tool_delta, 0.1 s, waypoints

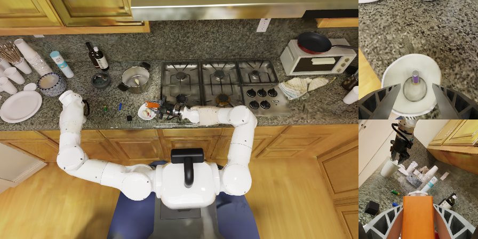R -198 949 646, -97 -4 25, 21 -67 71, 34. L -670 989 625, -44 83 34, 63 1 78, 43. Camera 1092, -1 87 49, 100 2 0

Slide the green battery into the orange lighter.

R500499500500501499487 L478553472490507509503
